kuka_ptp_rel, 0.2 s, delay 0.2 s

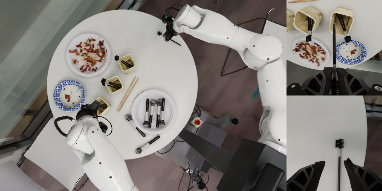R joints -18 -33 6 -57 84 59 3, 550 -450 94, 31 1 -95, 0 -100 -1, 29. L joints -21 -75 35 -47 20 -52 -27, 665 94 305, 41 -20 -89, 11 98 -17, 4. Camera 457 -30 1112, 3 -5 -100, -87 -49 0

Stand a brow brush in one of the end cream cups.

R: PTP_REL {A1 2.03, A2 -0.61, A3 -4.39, A4 1.65, A5 1.83, A6 -1.37, A7 0.80}
R: GRIP(29.6)
L: PTP_REL {A1 -0.04, A2 -0.06, A3 0.08, A4 0.06, A5 1.79, A6 -0.01, A7 1.28}
L: GRIP(0.0)
